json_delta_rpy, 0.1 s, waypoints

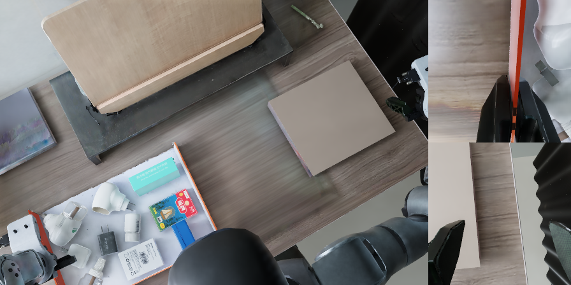R 199 -477 85, 53 -5 -85, -11 -99 -1, 75. L 237 289 21, 9 -2 -100, -4 -100 2, 2. Camera 90 13 975, 22 -11 -97, -46 -89 0

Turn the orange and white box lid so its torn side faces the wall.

{"right": {"position": {"x": 0.0, "y": -0.1, "z": -0.4}, "rotation": {"roll": -0.3, "pitch": 0.1, "yaw": 0.1}, "grip": 0.92}, "left": {"position": {"x": -1.8, "y": 0.9, "z": -6.0}, "rotation": {"roll": -0.2, "pitch": 0.3, "yaw": -0.3}, "grip": 0.00}}
